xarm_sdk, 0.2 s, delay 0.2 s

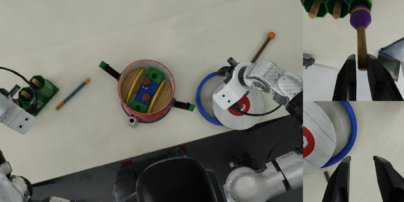R 280 -216 125, 35 23 -91, 73 54 42, 27. L 335 342 201, 39 31 -87, -63 78 0, 12. Camera 86 30 932, 21 -5 -98, -24 -97 0
right.set_servo_cartesian([279.7, -215.5, 124.6, 155.3, 1.2, 126.0])
right.set_gripper_position(285)
left.set_servo_cartesian([334.9, 342.2, 200.6, -179.7, 29.8, -140.8])
left.set_gripper_position(122)

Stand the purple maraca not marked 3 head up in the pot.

right.set_servo_cartesian([317.7, -168.9, 132.6, 141.0, -6.3, 130.4])
right.set_gripper_position(583)
left.set_servo_cartesian([312.1, 308.7, 223.4, -163.7, 23.6, -135.5])
left.set_gripper_position(0)
